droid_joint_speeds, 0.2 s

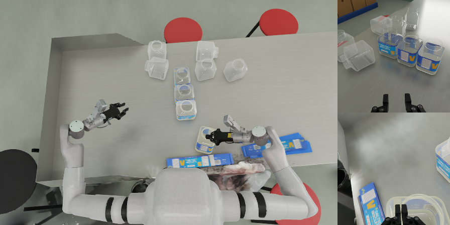R joints -13 61 -4 -112 44 27 58, 306 -163 171, 13 87 -48, 89 -31 -33, 2. L joints -3 53 -6 -95 -34 23 -60, 468 269 227, 54 -75 -37, -81 -58 0, 27. Camera 80 37 1279, 32 0 -95, -4 -100 -1

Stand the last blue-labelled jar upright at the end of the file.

[1.05, -0.31, -0.95, 0.01, -0.81, -0.30, 0.24, 1.00, 0.00, 0.00, 0.00, 0.00, 0.00, 0.00, 0.00, 0.61]
